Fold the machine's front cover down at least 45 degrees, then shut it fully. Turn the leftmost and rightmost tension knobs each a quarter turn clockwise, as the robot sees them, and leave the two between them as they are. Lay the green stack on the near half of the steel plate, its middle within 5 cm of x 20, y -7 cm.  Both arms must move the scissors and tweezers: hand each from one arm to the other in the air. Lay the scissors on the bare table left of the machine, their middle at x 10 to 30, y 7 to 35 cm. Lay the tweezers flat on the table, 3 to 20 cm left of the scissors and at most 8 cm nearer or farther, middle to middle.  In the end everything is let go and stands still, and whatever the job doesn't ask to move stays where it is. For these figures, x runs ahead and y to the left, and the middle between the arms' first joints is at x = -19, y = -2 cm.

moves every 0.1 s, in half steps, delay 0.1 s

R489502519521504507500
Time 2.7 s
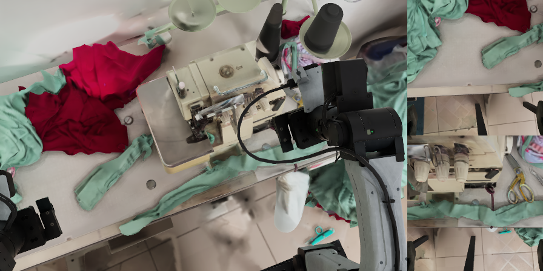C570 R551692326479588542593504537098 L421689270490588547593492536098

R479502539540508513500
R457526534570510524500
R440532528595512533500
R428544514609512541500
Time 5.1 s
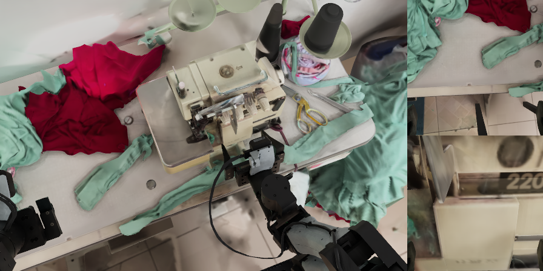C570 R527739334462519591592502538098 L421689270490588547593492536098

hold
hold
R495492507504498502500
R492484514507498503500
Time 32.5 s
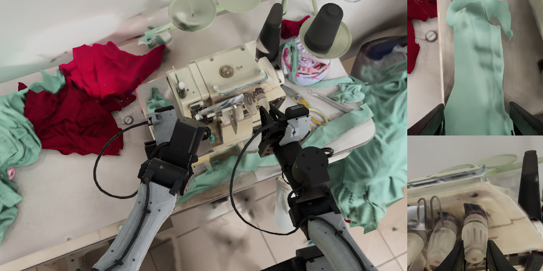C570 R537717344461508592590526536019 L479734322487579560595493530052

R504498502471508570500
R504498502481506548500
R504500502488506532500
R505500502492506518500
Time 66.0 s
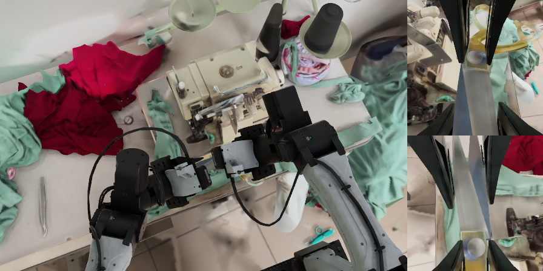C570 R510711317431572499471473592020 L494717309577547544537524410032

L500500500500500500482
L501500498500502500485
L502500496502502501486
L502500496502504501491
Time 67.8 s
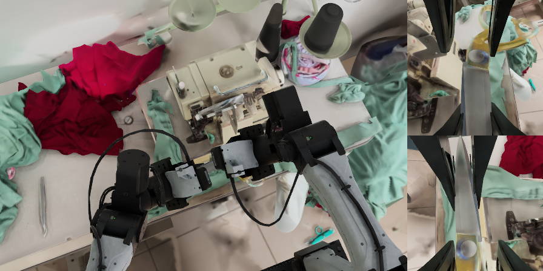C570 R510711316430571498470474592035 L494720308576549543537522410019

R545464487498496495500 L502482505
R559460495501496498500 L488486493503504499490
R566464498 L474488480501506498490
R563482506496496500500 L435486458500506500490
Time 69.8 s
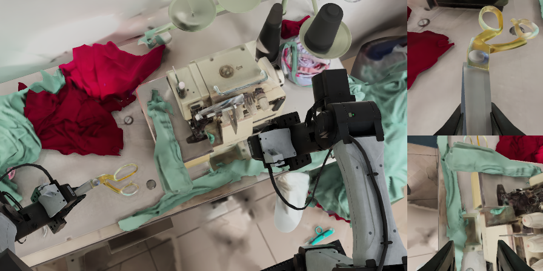C570 R526702320430572500471472591035 L421754299566554552560504420019

L528552471489500480490
L529538469487500479490
L530534467486500477490
L532532466484500476490
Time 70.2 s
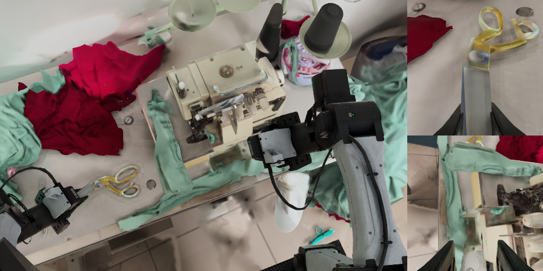C570 R526702320430572500471472591035 L420763300566554553560505420019

L533532464484500476490
L534528462484500478490
L534528462484500478490
L532528462481500479490
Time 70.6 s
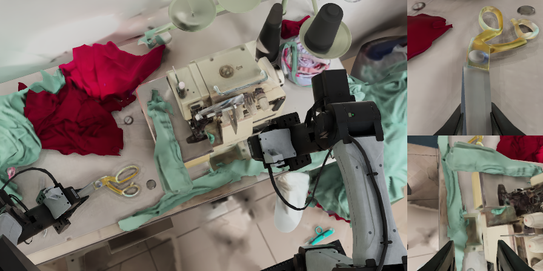C570 R526703320430572499471472591035 L421764300566552554560505420019

L532526462481500479490
L532526462481500479523
L532526462481500479523
L529522463482500481517
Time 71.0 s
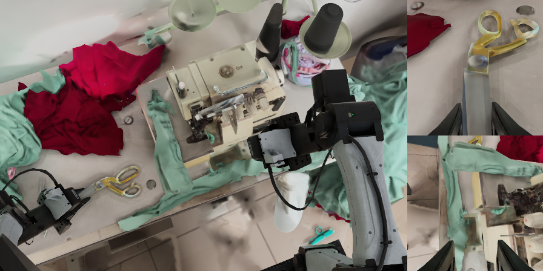C570 R526703320430572499471472591035 L422765300567551553561503420033

L524512471485500485500
L517508477487502490500
L514508482488502493500
L511508485491502496500
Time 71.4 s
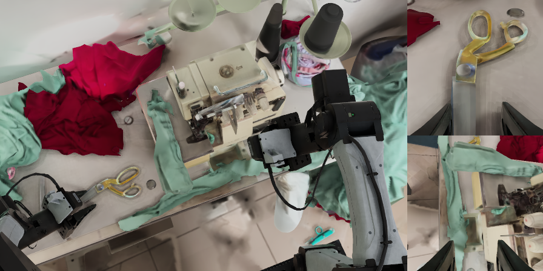C570 R526703320430572499471472591035 L424767297570549552561497421041

L507506490492502499500
L506494487492502499500
L506482485491502496500
L503452484493502497500
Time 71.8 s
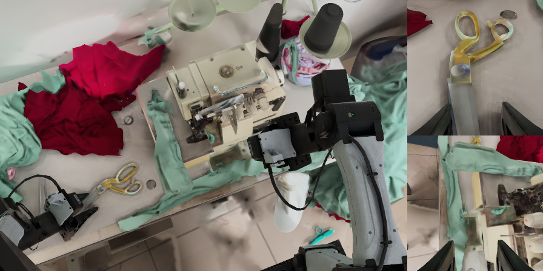C570 R526703320430572499471472591035 L425767296572548550560494420041

L496424483494502499500
L485396478
L477378472508502508500
L476388465509502508500
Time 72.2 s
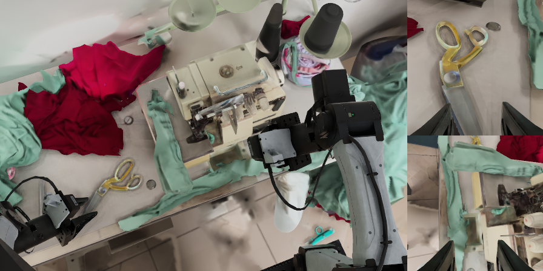C570 R526703320430572499471472591035 L426759291574548547559487420041

L481408459508502508500
L488434468506502507500
L487450479505500509500
L490462493507500510500
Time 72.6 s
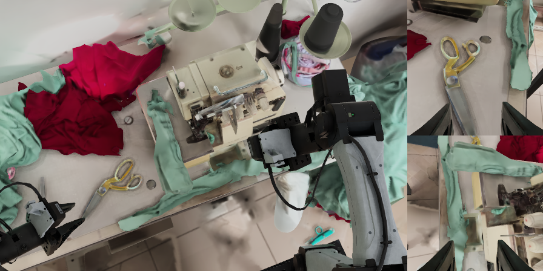C570 R526703320430572499471472591035 L423749286573548549560489421041

L488470501506500511500
L489474504506500511500
L489476506506500511500
L489474506507500510500
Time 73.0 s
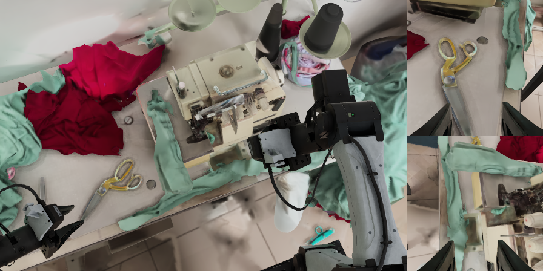C570 R526703320430572499471472591035 L423747284573548548560488421041

L489474506507500510500
L490478507507500510500
L494488504504500506500
L497496501
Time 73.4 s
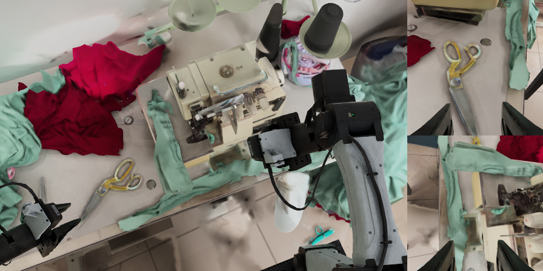C570 R526703320430572499471472591035 L422744285572549549560492420041

hold
hold
hold
hold
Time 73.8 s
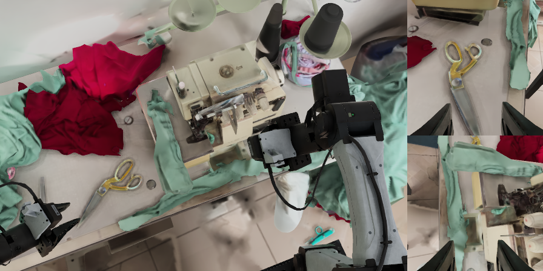C570 R526703320430572499471472591035 L421744285571550550560494420041

hold
hold
hold
hold
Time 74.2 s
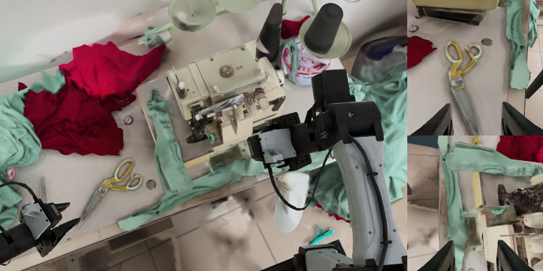C570 R526703320430572499471472591035 L421744285571550550560494420041

hold
hold
hold
hold
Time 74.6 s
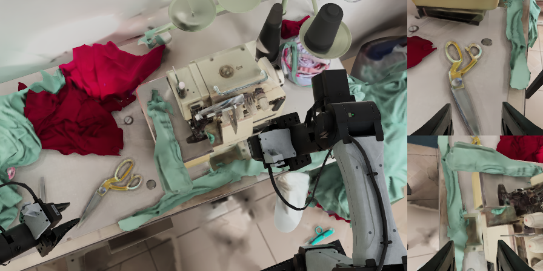C570 R526703320430572499471472591035 L421744285571550550560494420041

done
